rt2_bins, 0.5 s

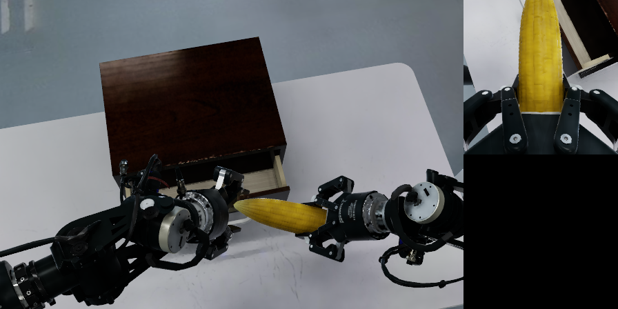R 334 -140 241, 29 53 -80, 91 -40 7, 50. L 361 -26 296, 24 -48 -85, 80 -40 45, 61. Camera 98 40 1155, 39 -8 -92, -20 -98 0

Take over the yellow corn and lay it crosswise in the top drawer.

0 128 128 128 128 128 128 224 132 122 116 128 128 128 75
